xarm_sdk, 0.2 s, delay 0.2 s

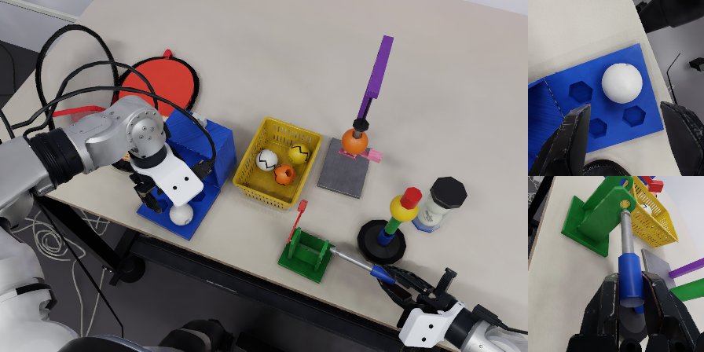R 301 -149 76, 31 90 -32, 72 0 70, 16. L 272 202 77, -8 -18 -98, -94 34 1, 51. Camera 74 -59 687, 43 21 -88, 44 -90 0
right.set_servo_cartesian([301.4, -148.6, 75.7, 114.6, -40.0, 144.5])
right.set_gripper_position(159)
left.set_servo_cartesian([272.3, 201.6, 77.3, 179.1, -11.6, -109.6])
left.set_gripper_position(514)

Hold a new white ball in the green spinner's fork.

right.set_servo_cartesian([301.6, -148.6, 75.7, 114.6, -40.0, 144.5])
right.set_gripper_position(0)
left.set_servo_cartesian([272.2, 203.8, 73.2, 179.4, -12.0, -110.0])
left.set_gripper_position(524)
